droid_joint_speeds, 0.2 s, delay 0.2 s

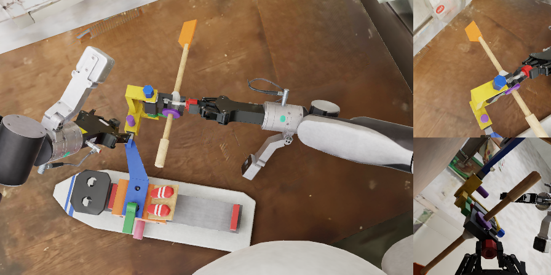R joints 24 59 -61 -91 -80 9 -42, 435 -110 166, 53 85 10, -62 31 72, 23. L joints -93 43 99 -98 -84 49 -11, 462 52 191, 24 -49 -84, -87 -49 4, 0. Camera 154 5 979, 25 -12 -96, -44 -90 0

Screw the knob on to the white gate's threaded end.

[0.00, 0.01, 0.02, -0.03, 0.44, -0.40, 0.01, 0.75, 0.00, 0.00, 0.00, 0.00, 0.00, 0.00, 0.00, 1.00]
